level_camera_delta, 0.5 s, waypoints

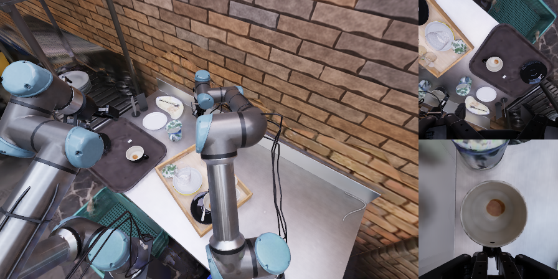R -50 913 885, -7 100 5, -58 0 -82, 14. L -364 526 506, 3 87 49, -100 2 3, 88. Camera 958, 0 79 62, 100 -1 0

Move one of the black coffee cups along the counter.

R500432501500501500486
